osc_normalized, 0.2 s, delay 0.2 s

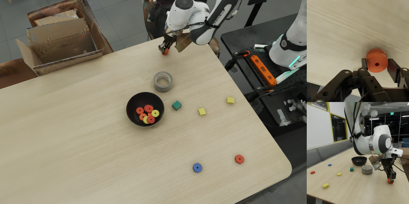R 553 -241 30, 11 -18 -98, 86 51 0, 35. Camera 838 505 958, -12 -44 -89, -96 29 -1

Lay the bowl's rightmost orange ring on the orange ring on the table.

[0.003, 0.001, 0.000, 0.000, 0.000, 0.000, 0.99]
